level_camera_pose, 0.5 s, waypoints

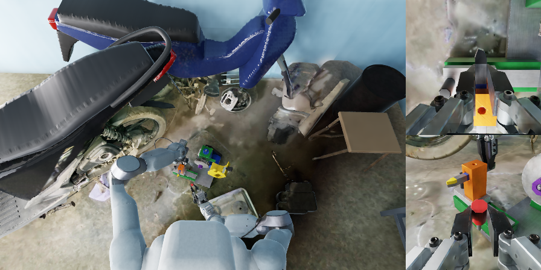R -56 1416 343, -49 31 82, 86 0 52, 16. L -117 1434 498, 6 99 13, 93 0 -36, 12. Camera 1557, 1 90 44, 100 -1 0
R486854336451531582586500552016 L471858375506599513593500464012

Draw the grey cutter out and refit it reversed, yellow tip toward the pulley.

R487854336451531582586500551000 L471858374505599513593500463000
